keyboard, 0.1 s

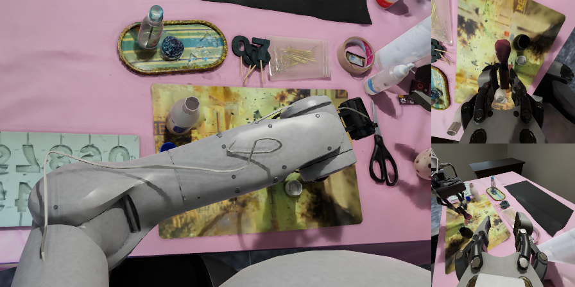R 575 629 301, -89 17 42, 43 0 90, 51. L 379 733 175, 37 92 14, 38 -1 -93, 19. Camera 849, 27 93 23, 96 -28 0

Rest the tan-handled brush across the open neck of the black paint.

L> d10 r1 w3 e2 x16
